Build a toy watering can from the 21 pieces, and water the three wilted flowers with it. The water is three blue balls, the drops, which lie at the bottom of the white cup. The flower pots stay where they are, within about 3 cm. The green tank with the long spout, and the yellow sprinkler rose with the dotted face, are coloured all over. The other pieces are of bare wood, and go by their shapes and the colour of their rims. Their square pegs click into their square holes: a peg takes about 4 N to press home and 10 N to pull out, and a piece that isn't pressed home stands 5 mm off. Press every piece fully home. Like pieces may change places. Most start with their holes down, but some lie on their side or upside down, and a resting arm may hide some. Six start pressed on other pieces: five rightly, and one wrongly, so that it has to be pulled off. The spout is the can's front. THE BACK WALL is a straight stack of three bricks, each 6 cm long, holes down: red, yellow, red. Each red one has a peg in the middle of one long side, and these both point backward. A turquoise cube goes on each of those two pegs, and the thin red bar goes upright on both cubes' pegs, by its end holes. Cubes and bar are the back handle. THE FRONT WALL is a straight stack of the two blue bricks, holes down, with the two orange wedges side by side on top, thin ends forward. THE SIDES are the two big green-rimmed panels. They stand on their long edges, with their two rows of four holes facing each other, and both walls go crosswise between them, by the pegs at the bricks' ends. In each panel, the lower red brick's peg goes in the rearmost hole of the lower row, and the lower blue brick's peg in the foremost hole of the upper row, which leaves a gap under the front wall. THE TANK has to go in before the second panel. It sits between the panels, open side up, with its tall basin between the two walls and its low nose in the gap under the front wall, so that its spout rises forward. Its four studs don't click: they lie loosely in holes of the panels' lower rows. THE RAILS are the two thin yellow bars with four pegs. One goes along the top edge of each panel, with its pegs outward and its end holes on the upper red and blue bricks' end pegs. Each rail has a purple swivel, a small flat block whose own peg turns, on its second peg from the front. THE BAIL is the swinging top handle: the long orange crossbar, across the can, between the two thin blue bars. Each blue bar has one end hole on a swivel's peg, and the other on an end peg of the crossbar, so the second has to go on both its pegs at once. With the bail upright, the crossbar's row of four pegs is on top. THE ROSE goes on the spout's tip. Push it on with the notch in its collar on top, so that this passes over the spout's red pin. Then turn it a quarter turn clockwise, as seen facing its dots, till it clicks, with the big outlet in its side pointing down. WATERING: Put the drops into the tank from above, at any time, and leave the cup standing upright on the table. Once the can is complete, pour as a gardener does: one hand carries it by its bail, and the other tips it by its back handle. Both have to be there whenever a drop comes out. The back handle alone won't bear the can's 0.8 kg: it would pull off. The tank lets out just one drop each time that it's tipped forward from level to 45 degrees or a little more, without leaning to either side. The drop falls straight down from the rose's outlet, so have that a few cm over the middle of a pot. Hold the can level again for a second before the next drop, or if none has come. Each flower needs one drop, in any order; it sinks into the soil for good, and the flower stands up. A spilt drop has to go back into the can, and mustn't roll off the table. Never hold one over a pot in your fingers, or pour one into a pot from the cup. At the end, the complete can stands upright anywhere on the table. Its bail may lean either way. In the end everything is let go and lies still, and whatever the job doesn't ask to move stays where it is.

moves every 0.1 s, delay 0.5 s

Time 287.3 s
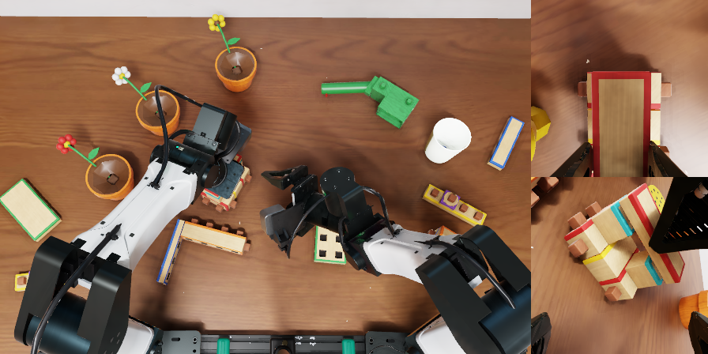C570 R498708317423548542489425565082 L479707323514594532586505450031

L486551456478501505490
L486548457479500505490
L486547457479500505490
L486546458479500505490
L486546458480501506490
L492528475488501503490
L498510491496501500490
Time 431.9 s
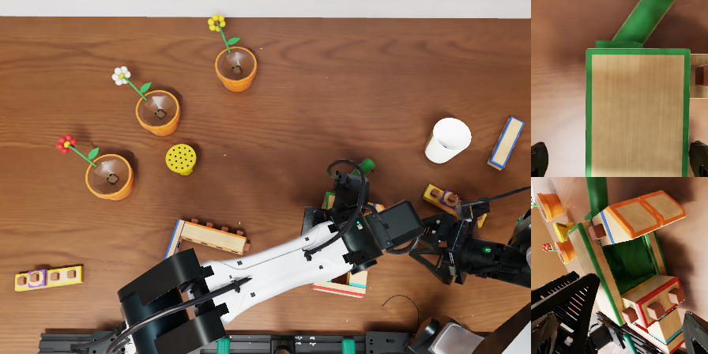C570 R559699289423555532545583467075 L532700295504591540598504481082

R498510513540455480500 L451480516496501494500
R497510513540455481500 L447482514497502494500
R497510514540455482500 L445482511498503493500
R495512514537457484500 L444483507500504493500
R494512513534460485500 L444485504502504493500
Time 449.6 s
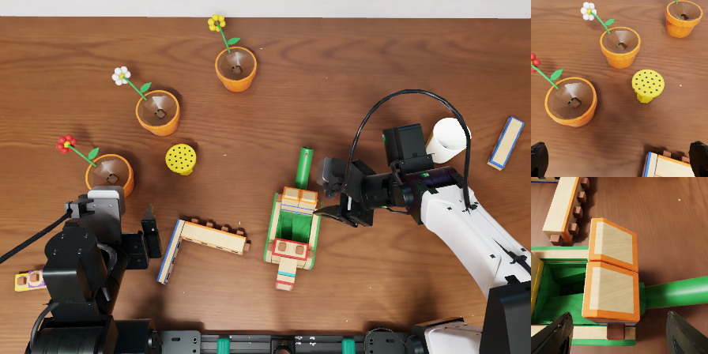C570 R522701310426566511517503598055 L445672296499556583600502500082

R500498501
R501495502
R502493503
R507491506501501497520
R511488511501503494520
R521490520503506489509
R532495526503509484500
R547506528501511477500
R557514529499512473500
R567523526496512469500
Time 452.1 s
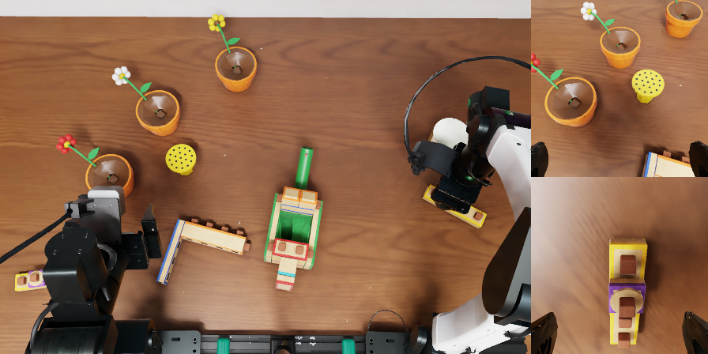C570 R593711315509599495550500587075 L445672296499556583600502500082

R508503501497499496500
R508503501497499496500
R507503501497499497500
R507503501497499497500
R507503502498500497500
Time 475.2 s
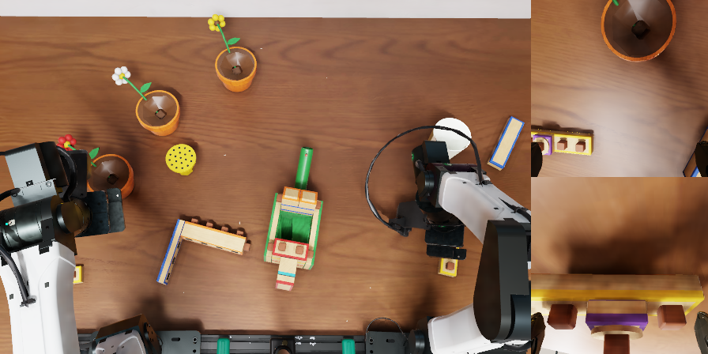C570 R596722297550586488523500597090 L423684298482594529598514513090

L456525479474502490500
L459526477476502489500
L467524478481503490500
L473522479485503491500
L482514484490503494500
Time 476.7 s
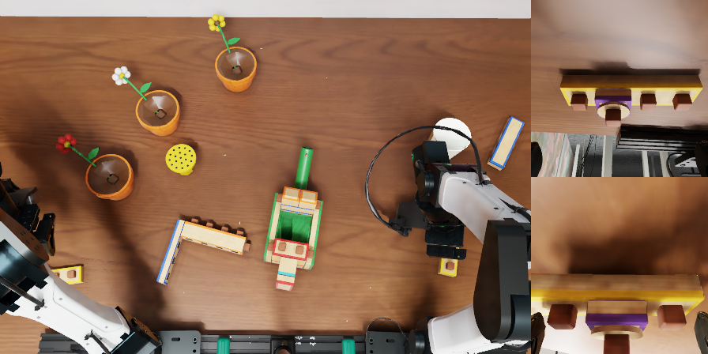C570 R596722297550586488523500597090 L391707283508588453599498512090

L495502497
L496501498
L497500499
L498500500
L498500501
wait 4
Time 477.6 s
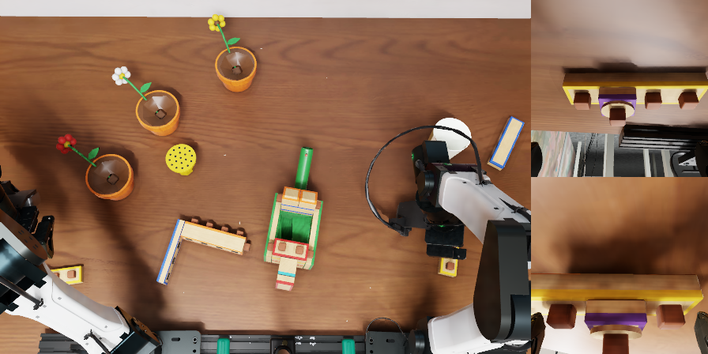C570 R596722297550586488523500597090 L390708282507587452599498511090

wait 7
L500501499
L500503498
L501508494499500499500
L503512490
L506517485497500497500
L509520481496500496500
L510520481496500496500
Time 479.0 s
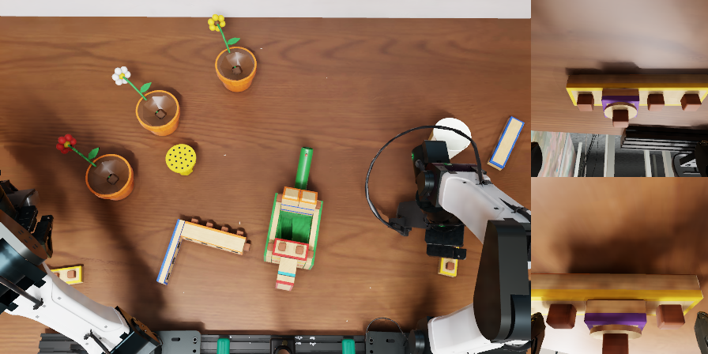C570 R596722297550586488523500597090 L389708283507588453599499511090

L510520481496500497500
L510517482497500497500
L510515483497501497500
L510511485497501497500
L510509488497501497500
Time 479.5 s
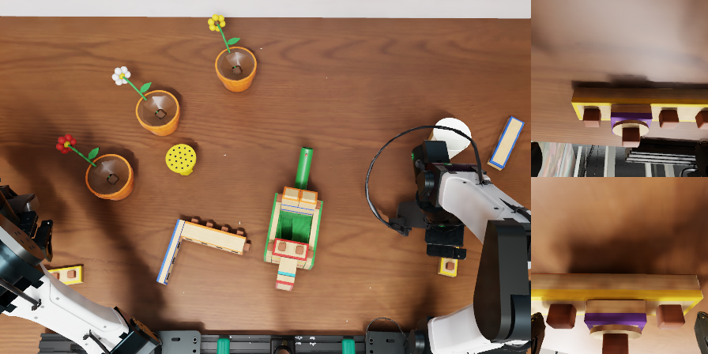C570 R596722297550586488523500597090 L388713281506589454599500512090

L509506490497500497500
L509505490497500497500
L509505491497500497500
L509504491497500497500
L509504491497500497500
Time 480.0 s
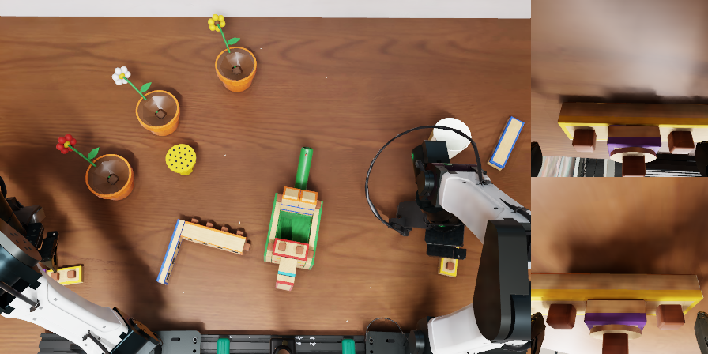C570 R596722297550586488523500597090 L388718278506588454599500512090

L509504491497500497500
L509504492497500497500
L509504492497500497500
L509504492497500497500
L509504492497500497500
L509504492497500497500
L506502495
L503500498
L502499499
L502499499
L502499499
L502499499
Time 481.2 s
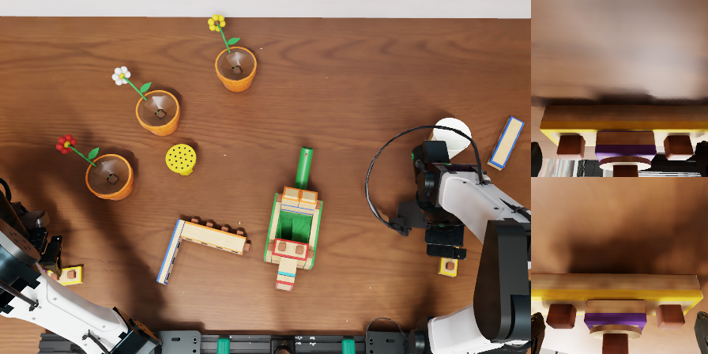C570 R596722297550586488523500597090 L390720276508587451599498511090

L502499499
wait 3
R500500500500500500460 L500499500500500500460
R500500500500500500460 L500499500500500500460
R500500500500500500460 L500499500501500500460
R500500500500500500460 L500499500501500500460
R500500500500500500460 L500499500500500500460
hold
hold
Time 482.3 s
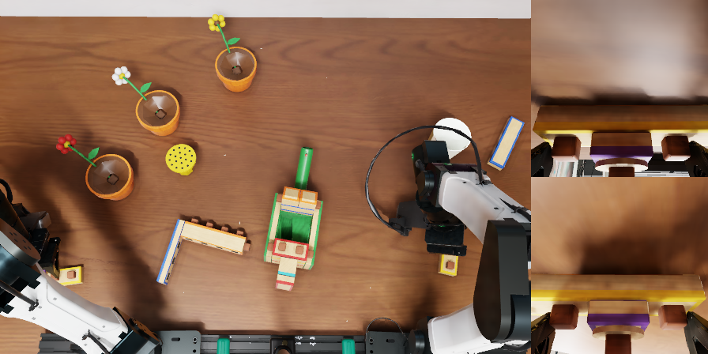C570 R596722297550586488523500597077 L390720275508587451599497511077

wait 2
R499493506503500500490 L496493504502500502490
R499487511505500501490 L493487508504500503490
R496482510505500504490 L496481512505501502490
R493480504503500506490 L498476518507503501490
R485479500503500513490 L504470528512507498490
R477480499503500519490 L510466537516510495490
R465482498503500527490 L523465548520516490490
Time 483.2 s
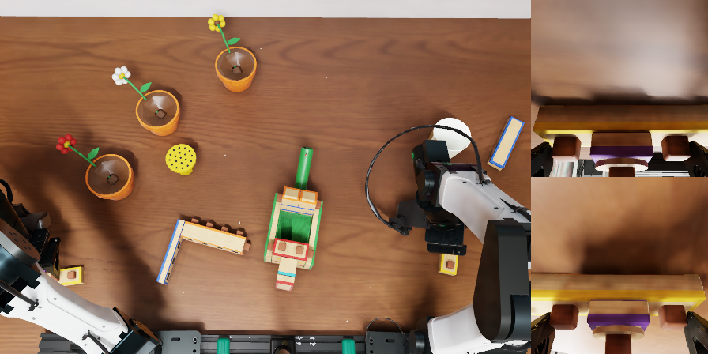C570 R596721298550586489523499597077 L390720275509586451599497511077

R455484497504499534490 L533465555523519486490
R446484497505499540490 L544465558526523482490
R440482498506498544490 L551464559528525479490
R435486496506498546490 L557464554528526477490
R433489493506498547490 L561463551528527476490
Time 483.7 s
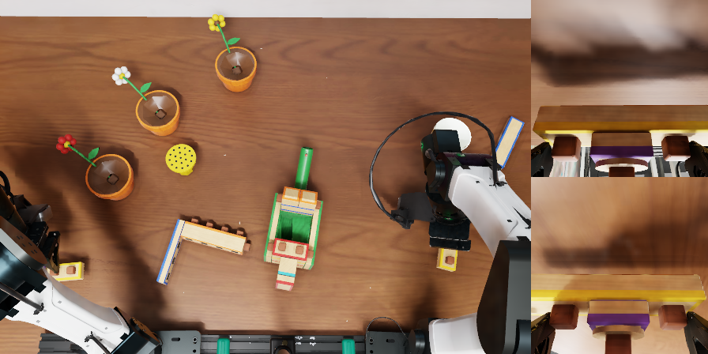C570 R591714298537592489524502597077 L394711280510588454599489502077

R434492496507498547490 L564465545528527475490
R435495496508498548490 L566466542528527474490
R438495499510499547490 L569473538528527473490
R440493500511499547490 L570480536528527473490
R446487499512500546490 L573489533529528472490
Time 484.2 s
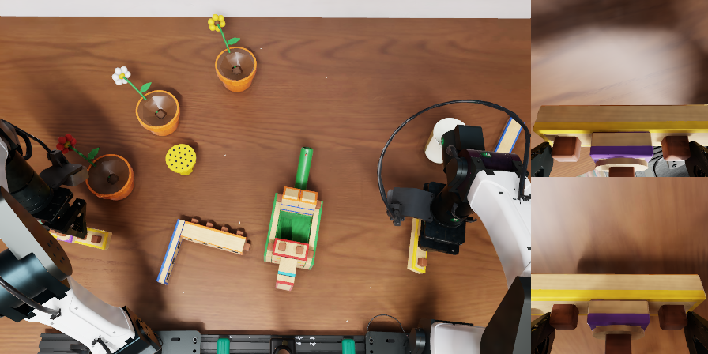C570 R573710297491599494522508597077 L413700296522593470588468466077

R451483498511500544490 L576497530529528470490
R460481497510500538490 L581503520528529468490
R468480496508500533490 L583504515528529467490
R477483495505501525490 L583503506527529465490
R482486495504501519490 L583500500527529464490
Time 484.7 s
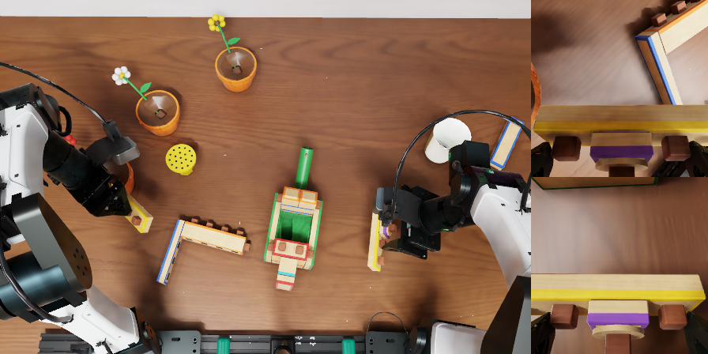C570 R554711298447585504518507598077 L434695306538590481561460432077

R487489495502500514490 L578496494524526465490
R490491495500500511490 L572493489522524467490
R492493495500500508490 L560490488517518471490
R493495496500500507490 L550488488513513476490
R494495495500500507490 L538487492508508481490
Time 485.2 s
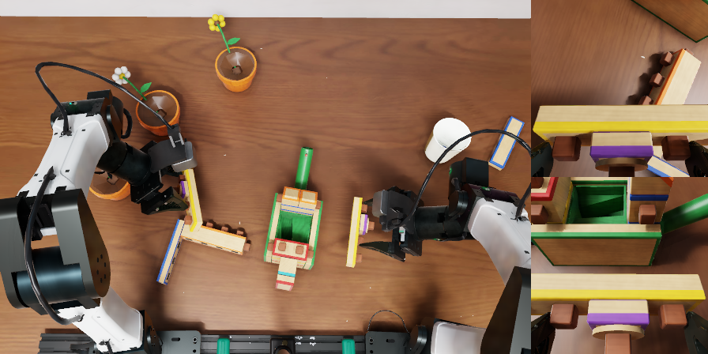C570 R543707299421559514518500598077 L465703311563577487510476404077

R494495495499500507490 L529485495505505485490
R494496495499500506490 L520485499503502488490
R494496495499500506490 L516486500503501491490
R494495496499500506490 L513487500502500492490
R494495495499500506490 L511486500501500493490
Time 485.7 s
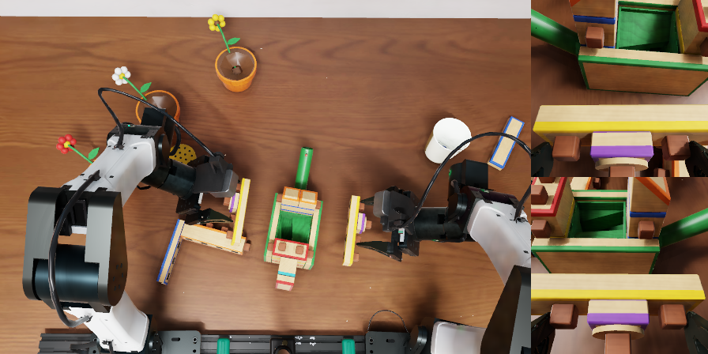C570 R542706299419556515518500598077 L484706307577562484483495402077

R494496496499500506490 L510486501501499493490
R494495496499500506490 L509486502502499493490
R494495496499500506490 L509485502501499493490
R494495496500500506490 L509485502502499493490
R494495496500500506490 L509485502502499492490
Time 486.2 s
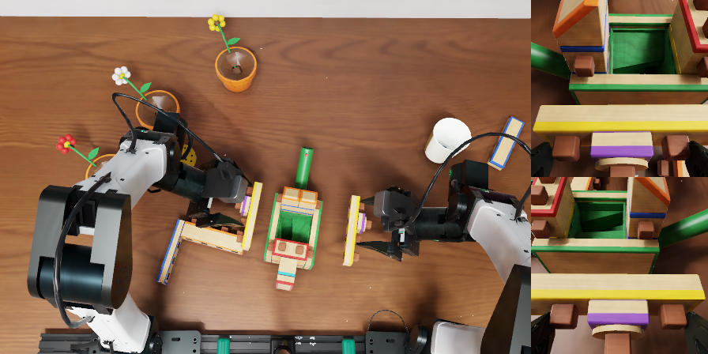C570 R542706299419556515518499598077 L489706306579559482479499402077

R494495496499500506490 L509485502502500492490
R494495496499501506490 L509484502502500493490
R494495496499501506490 L509485502502500493490
R494495495499500506490 L509485503503500493490
R494495495499500506490 L509485503503500493490
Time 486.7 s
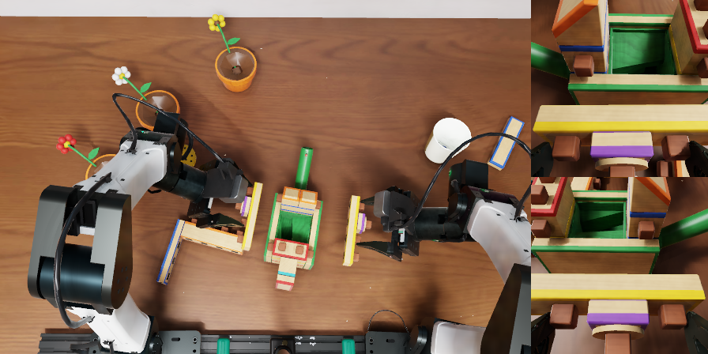C570 R542706299419556515517500598077 L489706306579559482479498402077

R494495496500500506490 L509485503503500493490
R494495496499500506490 L509485503502500493490
R494495496499501506490 L509485503502500493490
R494495496499501506490 L509485503503500493490
R494495495499500506490 L509485503503500493490
R494495495499500506490 L509485503503500493490
R494495496500500506490 L509485503503500493490
R494495496499501506490 L509485503502500493490
R494495496499501506490 L507486502502500494490
R494495495499500506490 L507487503502499494490
R494495495499500506490 L507488504503499494490
R494495496500500506490 L506488503502500495490
R494495496499501506490 L506488501501500495490
R494495496499501506490 L506489502502500495490
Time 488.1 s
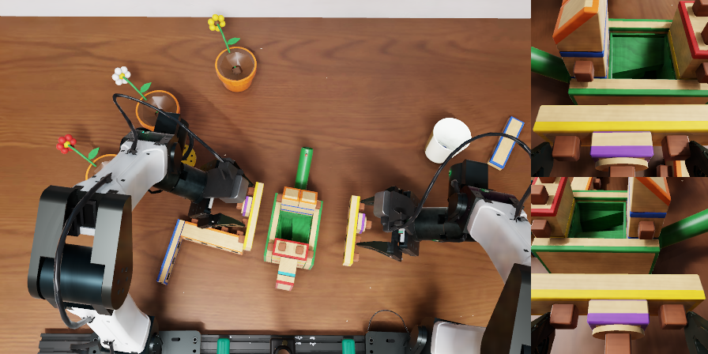C570 R542706299419556515517499598077 L489706306580557482479499402077

R494495495499500506490 L506489502502500495490
R494495495499500506490 L509491502501501494490
R494495496500500506490 L512493502501502493490
R494495496499501506490 L515495501501502493490
R494495496499501506490 L516497499500502493490
R494495495499500506490 L514499498499501494490
R494495495499500506490 L512500496497500495490
R494495496500500506490 L509500495496500496490
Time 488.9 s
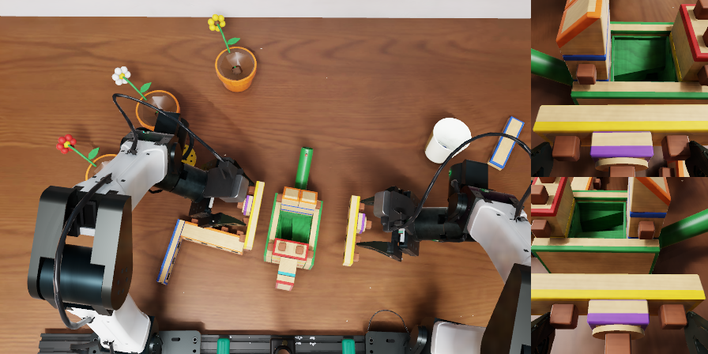C570 R542706299419556515517499598077 L490705306581556482479500402077

R494495496499501506490 L508499496496499496490
R494495496499501506490 L506498498497499496490
R494495495499500506490 L506497498497499496490
R494495495499500506490 L506496499497500496490
R494495496500500506490 L506496499498500496490
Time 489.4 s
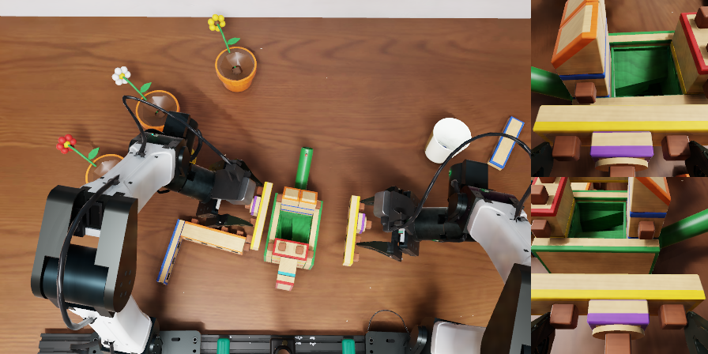C570 R542706299419556515517499598077 L494706305581555481476503403077

R494495496499501506490 L505496499498500496490
R494495496499501506490 L505496499498500496490
R494495495499500506490 L505496499498500496490
R494495495499500506490 L505496500498500496490
R494495496500500506490 L505496500498500496490
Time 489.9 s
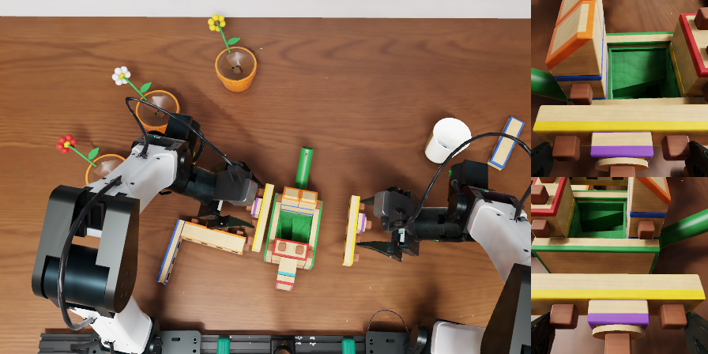C570 R542706299419556515517499598077 L494706305581555481476502403077

R494495496499500506490 L505497500499500496490
R494495496499501506490 L504497501499500496490
R494495496499501506490 L504498500498500497490
R494495495499500506490 L504498500498500497490
R494495495499500506490 L504498500499500497490
R494495496500500506490 L504498500499500497490
R494495496499501506490 L503498500498500497490
R494495496499501506490 L503498500498500497490
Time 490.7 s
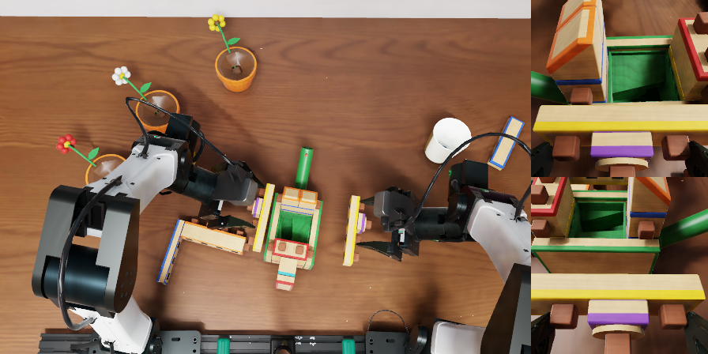C570 R542706299419556515517499598077 L494706305582554481476502403077

R494495495499500506490 L504498500499500497490
R494495495499500506490 L504499501
R494495496500500506490 L503499500
R494495496499501506490 L503499499498500498490
R494495496499501506490 L503499499498500497490
R494495495499500506490 L503499500498500497490
R494495495499500506490 L503499500
R494495496500500506490 L503499500
R494495496499501506490 L503498501
R494495496499501506490 L503498501
R494495495499500506490 L502499501500500499490
R494495495499500506490 L501499501
R494495496500500506490
R494495496499500506490 L501499501
R494495496499501506490 L501499501
R494495496499501506490 L501499501
R494495495499500506490
R494495495499500506490 L501499501
R494495496500500506490
R494495496499501506490
R494495496499501506490
R494495495499500506490
R494495495499500506490
R494495496500500506490
R494495496499501506490
R494495496499501506490
R494495495499500506490
R494495495499500506490
R494495496500500506490
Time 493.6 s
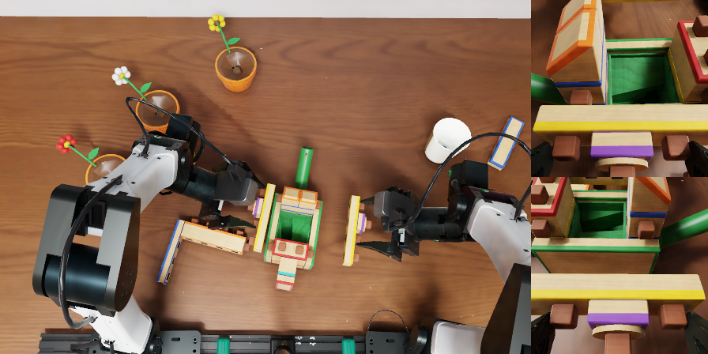C570 R542706299419556515517499598077 L495705305583553481476502403077

R494495496499501506490
R494495496499501506490
R494495495499500506490
R494495495499500506490
R494495496500500506490
R494495496499501506490
R494495496499501506490
R494495495499500506490
R494495495499500506490
R494495496500500506490 L500500501
R494495496499501506490
R494495496499501506490
R494495495499500506490
R494495495499500506490
R494495496500500506490
R494495496499501506490
R494495496499501506490
R494495495499500506490
R494495495499500506490
R494495496500500506490
R494495496499500506490
R494495496499501506490
R494495496499501506490
R494495495499500506490
R494495495499500506490
R494495496500500506490
R494495496499501506490
R494495496499501506490
R494495495499500506490
R494495495499500506490
R494495496500500506490
R494495496499500506490
R494495496499501506490
R494495496499501506490
R494495495499500506490
R494495495499500506490
R494495496500500506490 L500501500499500501490
R494495496499501506490
R494495496499501506490
R494495495499500506490
R494495495499500506490
R494495496500500506490
R494495496499501506490
R494495496499501506490
R494495495499500506490
R494495495499500506490
R494495496500500506490
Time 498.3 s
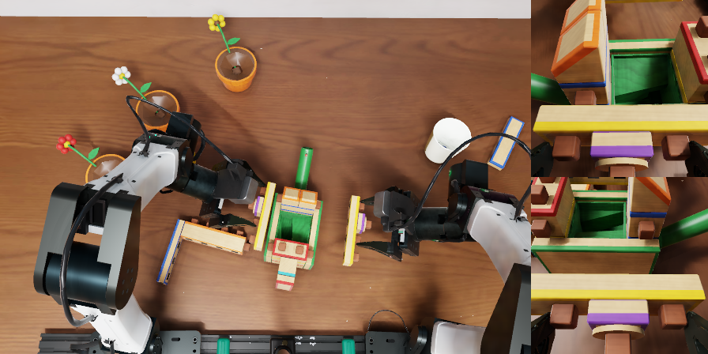C570 R542706299418556515517500598077 L495705305583553481476502403077

R494495496499501506490
R494495496499501506490
R494495495499500506490
R494495495499500506490
R494495496500500506490
R494495496499501506490
R494495496499501506490
R494495495499500506490
R494495495499500506490
R494495496500500506490
R494495496499501506490
R494495496499501506490
R494495495499500506490
R494495495499500506490
R494495496500500506490
R494495496499501506490 L502500498
R494495496499501506490 L503500497500502500490
R494495495499500506490 L504500496
R494495495499500506490 L505499496501502500490
R494495496500500506490 L504499496501502499490
R494495496499501506490 L504499497
R494495496499501506490 L504500497
R494495495499500506490 L504501497501502498490
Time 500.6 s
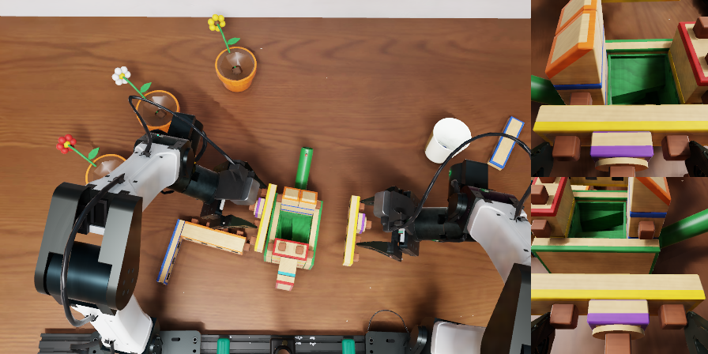C570 R542706299418556515517500598077 L496706304582553479475500403077

R494495495499500506490 L503501496
R494495496500500506490 L503501497
R494495496499501506490 L503500497
R494495496499501506490 L503500497
R494495495499500506490 L502500498
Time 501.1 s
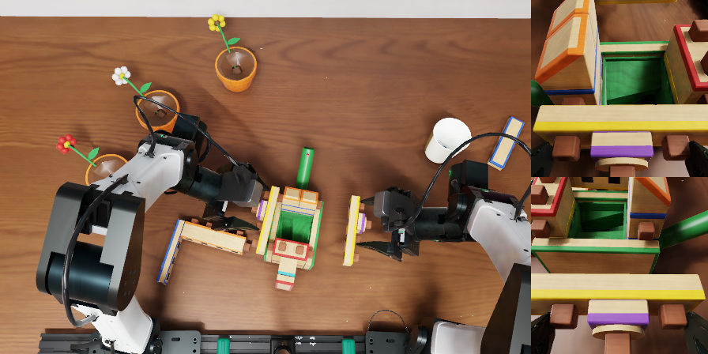C570 R542706299418556515517500598077 L496706304582554478474500403077

R494495495499500506490 L502500498
R494495496500500506490 L502500498
R494495496499501506490 L503500498
R494495496499501506490 L503500498
R494495495499500506490 L502500497
R494495495499500506490 L502500497
R494495496500500506490 L502499498
R494495496499501506490 L502500498
R494495496499501506490 L502499498
R494495495499500506490 L502499498
R494495495499500506490 L501499498
R494495496500500506490 L501499498
R494495496499501506490 L502499498
R494495496499501506490 L502499499
R494495495499500506490 L501499498
R494495495499500506490 L501499498
R494495496500500506490 L502499498
R494495496499501506490 L502499499
R494495496499501506490 L501499498
R494495495499500506490 L501499498
R494495495499500506490 L503499497501501497490
R494495496500500506490 L505498497501502497490
R494495496499501506490 L505500495501502497490
R494495496499501506490 L504501496501502498490
R494495495499500506490 L503502495
R494495495499500506490 L502503495501502499490
R494495496500500506490 L502503495
R494495496499501506490 L501503495
R494495496499501506490 L501503495
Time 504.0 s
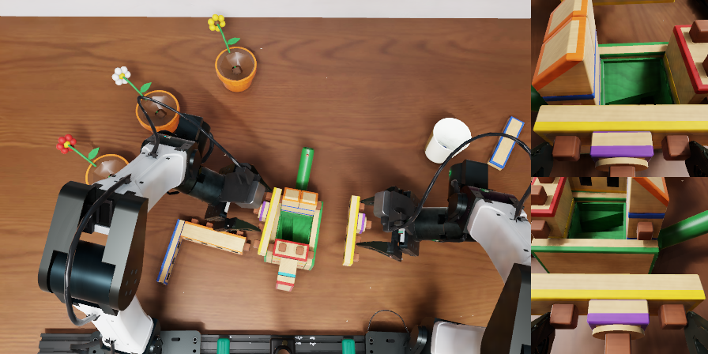C570 R542706299418556515517500598077 L497706303581554477473500404077

R494495495499500506490 L501503495
R494495495499500506490 L501503495
R494495496500500506490 L501503495
R494495496499501506490 L501503495
R494495496499501506490 L501502495
R494495495499500506490 L501502495
R494495495499500506490 L500503495
R494495496500500506490 L500503495
R494495496499501506490 L500503495
R494495496499501506490 L500503495
R494495495499500506490 L499503495
R494495495499500506490 L499503495
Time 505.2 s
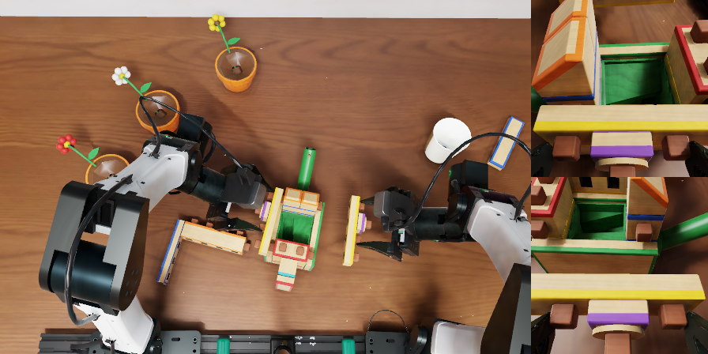C570 R542706299418556515517499598077 L498706303582553477472502404077

R494495496500500506490 L499503496
R494495496499501506490 L499503496
R494495496499501506490 L499503496
R494495495499500506490 L499503496
R494495495499500506490 L499503496
R494495496500500506490 L499503496
R494495496499501506490 L499502496
R494495496499501506490 L499502497
R494495495499500506490 L499502498
R494495495499500506490 L499502498
R493495495500501505490 L499502498
R493496494499501505490 L499502498
